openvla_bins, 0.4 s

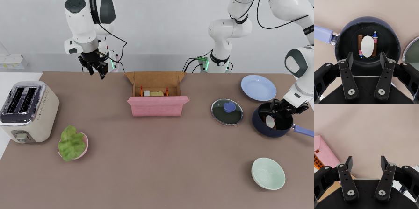R -287 -142 950, -2 58 81, -90 -37 24, 60. L 583 47 938, 1 56 83, -99 -13 10, 60. Camera 900, 2 -58 -81

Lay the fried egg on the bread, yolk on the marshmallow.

134 123 121 142 148 142 175 128 139 144 128 128 128 175
